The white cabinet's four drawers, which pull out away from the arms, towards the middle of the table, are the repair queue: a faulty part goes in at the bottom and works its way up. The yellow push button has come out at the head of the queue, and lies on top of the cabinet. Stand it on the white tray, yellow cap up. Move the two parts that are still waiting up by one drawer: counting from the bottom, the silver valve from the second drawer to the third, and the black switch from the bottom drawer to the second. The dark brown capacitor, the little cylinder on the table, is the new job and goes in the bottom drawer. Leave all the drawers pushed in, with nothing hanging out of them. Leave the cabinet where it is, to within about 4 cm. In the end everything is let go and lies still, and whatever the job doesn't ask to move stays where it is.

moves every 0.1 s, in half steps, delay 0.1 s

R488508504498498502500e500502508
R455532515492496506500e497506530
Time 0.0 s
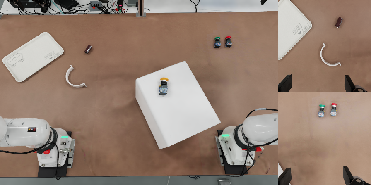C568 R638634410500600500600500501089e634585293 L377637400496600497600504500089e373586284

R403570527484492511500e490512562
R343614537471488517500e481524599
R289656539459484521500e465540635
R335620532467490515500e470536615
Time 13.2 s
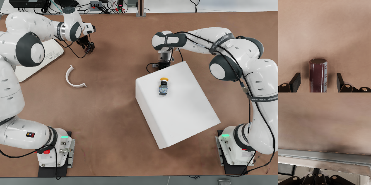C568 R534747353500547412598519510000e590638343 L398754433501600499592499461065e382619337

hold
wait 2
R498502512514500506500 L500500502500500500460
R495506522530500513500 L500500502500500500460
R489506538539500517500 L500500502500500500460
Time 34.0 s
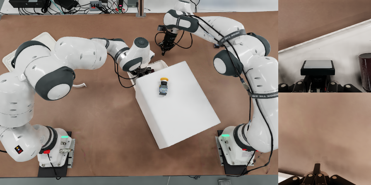C568 R535750422476589462588536530000e597641348 L495747377500600500600500508030e418614315

R447500476 L498410498498488500490
R441500472 L496416494496486502490
R429500468 L492412488496480502490
R427500468 L491414482496474502490
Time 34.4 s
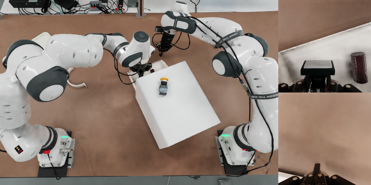C568 R529750419476589462588537531000e595641347 L495736378500600501599500511030e415610312

R435500472500502498500 L491422480496472500490
R431500472 L485420467496470500490
R429500472 L479418457496470500490
R431500478 L477426455496472502490
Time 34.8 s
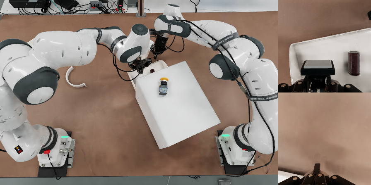C568 R518749413477590462588536532000e591641344 L494722376501600501597499525030e410604307

R445502468498504498500 L474424449496472502490
R459504461494504498500 L470422445496470502490
R473506461492504498500 L472428447496472500490
R496504450488504496500 L479450459496480500490
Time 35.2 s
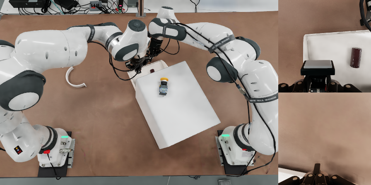C568 R511749408478590461588535532000e588641343 L491713371500600501593500536030e405598302

R514500440482504491500 L489472474496486500490
R528494429478504489500 L497490484496492502490
R537486421474504489500 L502500490496494502490
R539482413472502487500 L506500490496494502490
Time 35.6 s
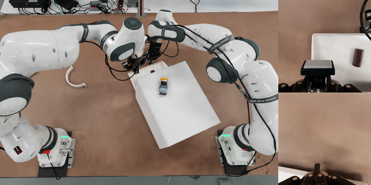C568 R512750400481587455589535529000e588639342 L488708368500600501592499540030e401595298

R541480411472502487500 L508500492498494500490
R541482411472502487500 L508498494
R539484411472502487500 L506498498
R539486409472502487500 L504498500
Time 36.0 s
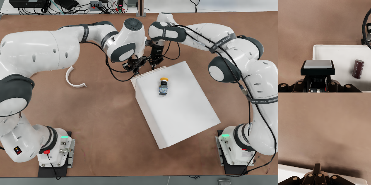C568 R517749390486583445591533525000e589636341 L488708367500600500591500542030e401595298

R539486411472504487500 L502498502
R539486411472504487500 L502498504
R541484411472504487500 L502498504
R541484411472502487500 L504498502
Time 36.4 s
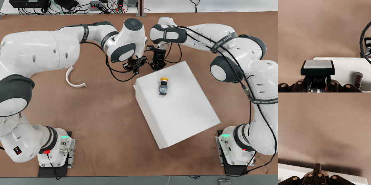C568 R522749380489577437593531522000e589634340 L488708367500600500590500543030e402595298

R541484413472502487500 L504498502
R539484415472502487500 L504498502
R539484415472504487500
R537484421472504487500
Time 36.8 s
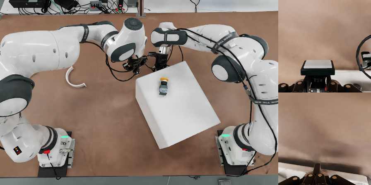C568 R527749369494570429594528519000e589632339 L488708367500600500590500543030e402595298

R534486427470504487500
R528488443476502489500
R521490457480502491500
R511492474488504494500
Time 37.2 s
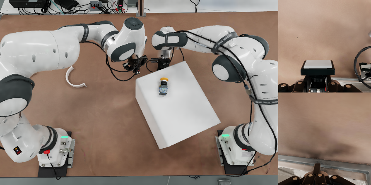C568 R531749360497562422596525516000e590632339 L488708367500600500590500543030e402595298

R507494480488502496500
R507496482490502496500
R505496484490502496500
R496492506488500494500
R485490526486500494500
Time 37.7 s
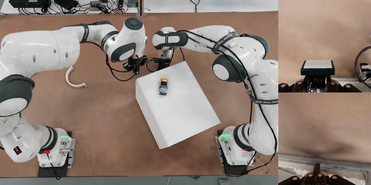C568 R531749360496561421596525515000e590632340 L488708367500600500590500543030e402595298

R481464535484500493500
R476446545486502494500
R479436543488502494500
R485424534488502494500
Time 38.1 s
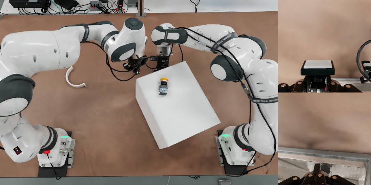C568 R530742363498557418596523514000e590635341 L489708367500600500590500543030e402595298

R489424522490502494500
R494430514490500494500
R496448508492502494500
R500456496490502494500
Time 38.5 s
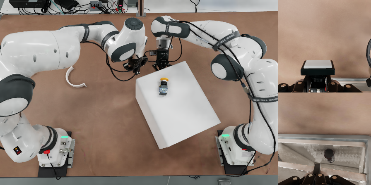C568 R529731365499554416597522513000e591636342 L489708367500600500590500543030e402595298

R504464488490502494500
R509468484488502494500
R506474488490502496500
R506480486494504496500
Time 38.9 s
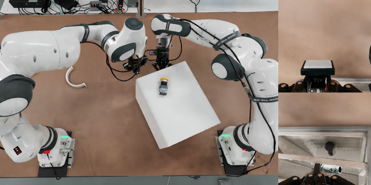C568 R529728364500551414597521513000e591635342 L489708367500600500590500543030e402595298

R509484484496504496500
R511484480496504496500
R511486478
R511488478
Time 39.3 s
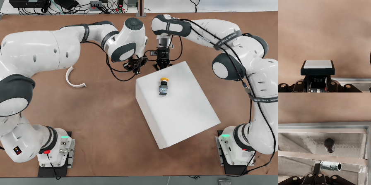C568 R530726362501550413597521513000e591634342 L489708367500600500590500543030e402595298

R507490482
R504492486
R502494492
R500494494
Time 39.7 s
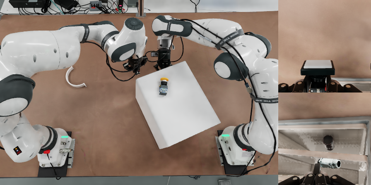C568 R531726360501549413597520512000e592632341 L489708367500600500590500543030e402595298

R500496496
R500496498
R500496498
R500496500
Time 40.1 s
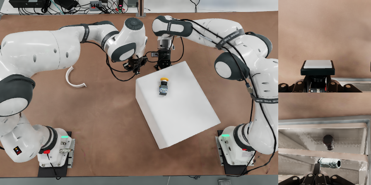C568 R531726360501549413597520512000e592631341 L489708367500600500590500543030e402595298

hold
hold
hold
hold
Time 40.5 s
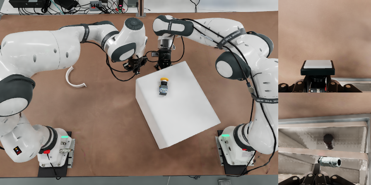C568 R531725360500549413597520511000e593630341 L489708367500600500590500543030e402595298

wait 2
R500502494
R504504490
R507504484
R509504482
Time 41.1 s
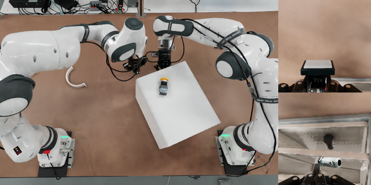C568 R531726359500549413598519510000e593630340 L489708367500600500590500543030e402595298

R509502480
R509502480
R509504482
R509508482
